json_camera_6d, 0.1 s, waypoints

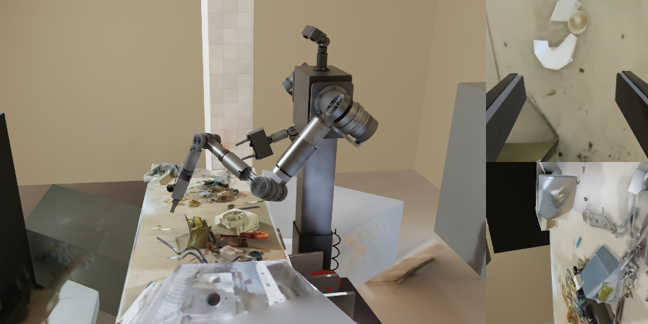R -11 -55 2397, -93 37 4, 36 86 36, 80. L -275 178 1802, -37 87 34, 6 -34 94, 47. Camera 896, 0 -94 -34
{"right": {"position": [-0.011, -0.055, 2.397], "rotation": [-0.096, -0.345, 0.934, 0.364, 0.861, 0.355], "gripper": 0.080}, "left": {"position": [-0.275, 0.178, 1.802], "rotation": [-0.928, -0.364, -0.075, 0.059, -0.343, 0.938], "gripper": 0.047}}

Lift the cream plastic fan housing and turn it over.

{"right": {"position": [-0.011, -0.054, 2.398], "rotation": [-0.096, -0.346, 0.933, 0.364, 0.860, 0.356], "gripper": 0.080}, "left": {"position": [-0.221, 0.141, 1.816], "rotation": [-0.944, -0.145, -0.295, -0.244, -0.292, 0.925], "gripper": 0.044}}
